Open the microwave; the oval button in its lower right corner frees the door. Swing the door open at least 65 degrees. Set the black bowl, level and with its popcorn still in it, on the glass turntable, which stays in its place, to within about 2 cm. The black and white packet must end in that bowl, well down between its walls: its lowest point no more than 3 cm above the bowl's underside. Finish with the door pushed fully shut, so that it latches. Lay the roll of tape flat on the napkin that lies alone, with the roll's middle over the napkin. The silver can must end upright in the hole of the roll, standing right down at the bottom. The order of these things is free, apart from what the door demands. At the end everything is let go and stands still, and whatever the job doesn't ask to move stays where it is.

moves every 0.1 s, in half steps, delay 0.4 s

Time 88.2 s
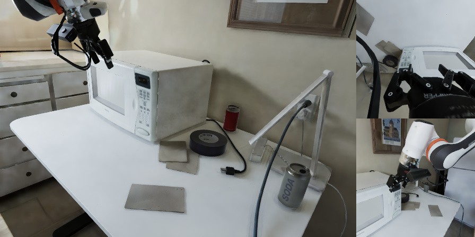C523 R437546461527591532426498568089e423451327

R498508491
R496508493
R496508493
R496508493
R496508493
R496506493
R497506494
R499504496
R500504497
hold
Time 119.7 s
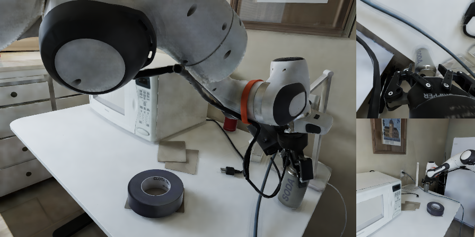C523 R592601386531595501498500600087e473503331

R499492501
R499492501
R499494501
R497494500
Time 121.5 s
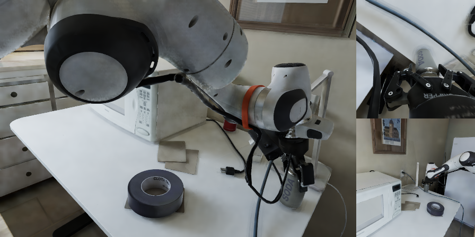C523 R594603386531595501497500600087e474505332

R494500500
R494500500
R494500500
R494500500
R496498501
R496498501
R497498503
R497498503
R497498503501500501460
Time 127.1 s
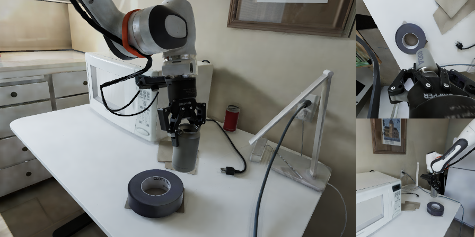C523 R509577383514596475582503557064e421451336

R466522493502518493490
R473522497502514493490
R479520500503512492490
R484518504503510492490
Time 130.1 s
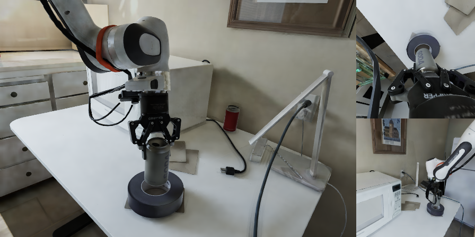C523 R492587382510595471593501537064e417450337

hold
R501506501
R500516503
R498526504
R498534504
R498540504
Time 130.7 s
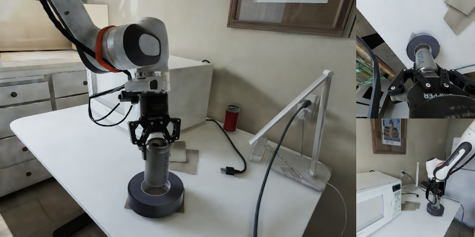C523 R492587382511595471593501537064e418450337

R500542506
R501544504
R503542503
R504538502
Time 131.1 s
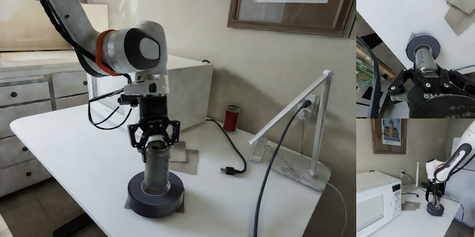C523 R492590382512595471593500538064e420450337

R506532503
R506524503
R506522503
R507520505
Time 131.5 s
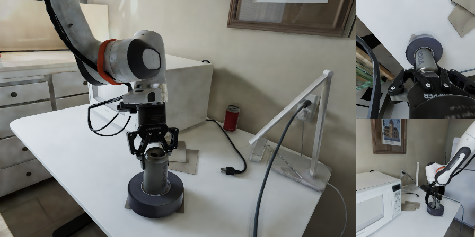C523 R491596382512595471593500538064e424452337

R507522505
R507520505
R508516503
R508510503
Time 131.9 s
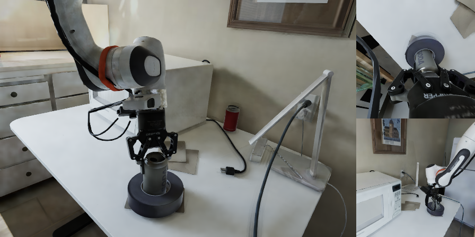C523 R491599382512595471593500538064e428453337

R508506503
R508504503
R508504503
R508504503
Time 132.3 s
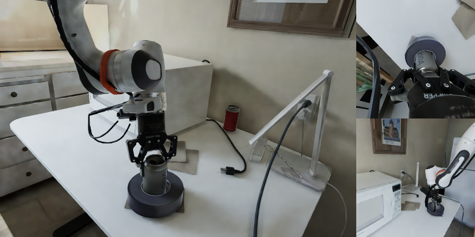C523 R491601382511595471593500538064e429454338

R507504502
R507504502
R506502500
R506502503
R506502503
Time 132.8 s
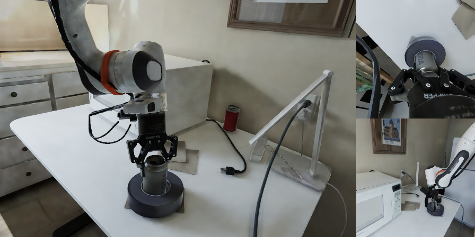C523 R491602382511595471593500538064e430455338

R506502503
R506502500
R506502500
R506502500
R504500502
R504500502
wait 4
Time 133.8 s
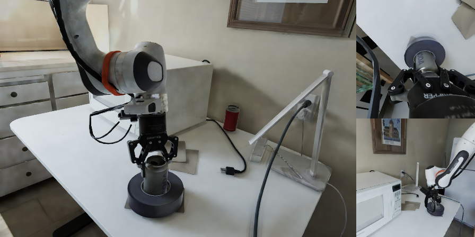C523 R491602382511595472593500538064e431455338

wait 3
R500500497500500500526
R500500497500500500526
R499500499500500500526
R499500499500500500520
R499500499500500500511
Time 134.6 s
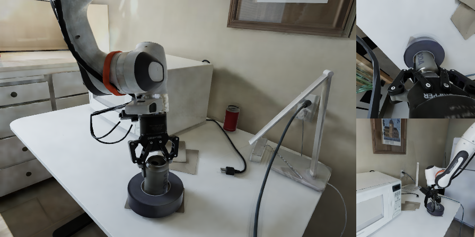C523 R492602383511595472593500537064e431455338

hold
hold
hold
hold
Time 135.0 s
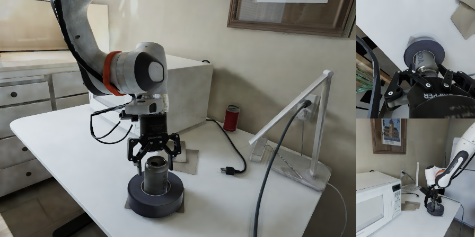C523 R492602382511595472593500537088e431455338

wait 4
R495472507
R492444515
R486402526
R480368532
R468348521
R457342507
R443346488
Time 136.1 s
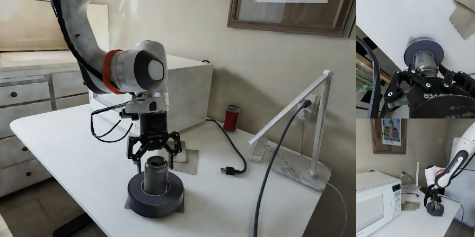C523 R492600384510595472593500536089e429454338

R433354474
R444398475
R460438477
R475474482
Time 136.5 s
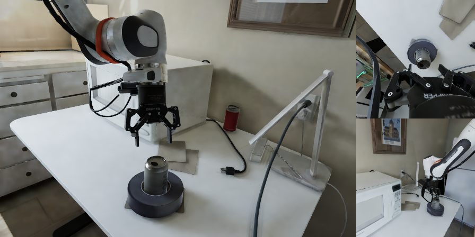C523 R489581388510595472594501535089e413449338

R482496486
R488502492503498506500
R490502495503498506500
R490500498503498506500
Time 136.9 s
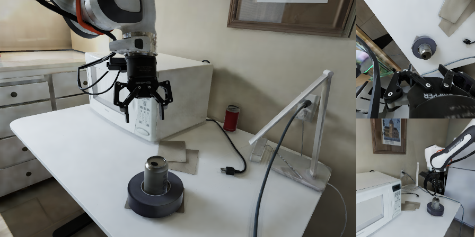C523 R483565387513595471593499536089e395447337

R492498500503498506500
R492498500503496506500
R492498500503496506500
R492498500503498506500
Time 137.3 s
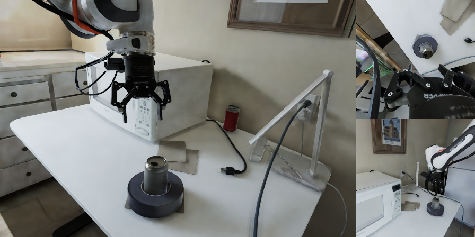C523 R482565385513595470593499536089e393447337

R492498500504498504500
R492498500504498504500
R492498500504498504500
R492498500504498504500
R492498500504498504500
R493498498
R496496498
R497496497
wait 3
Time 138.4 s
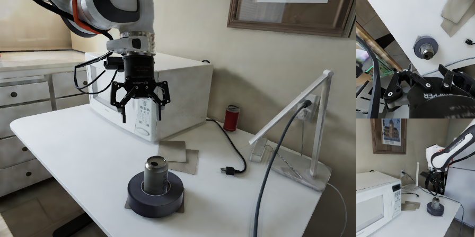C523 R481566386511595471593500537089e392447337

hold
hold
hold
hold
hold
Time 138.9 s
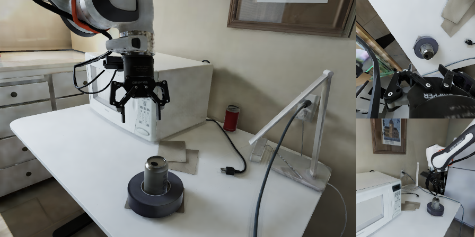C523 R481565386511595472593500537089e392447337

hold
hold
hold
hold
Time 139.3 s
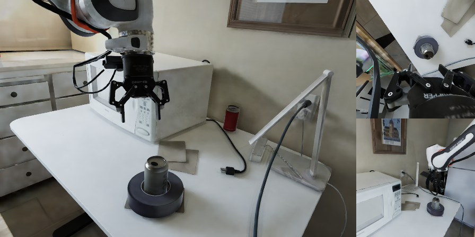C523 R481565385511595472593500537089e391447337

hold
hold
hold
hold
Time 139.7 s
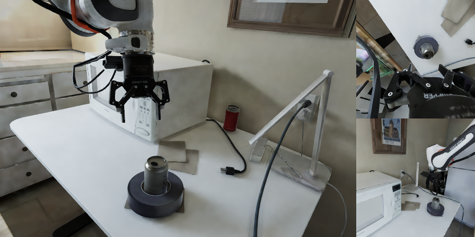C523 R481565385511595472593500537089e391447337

done
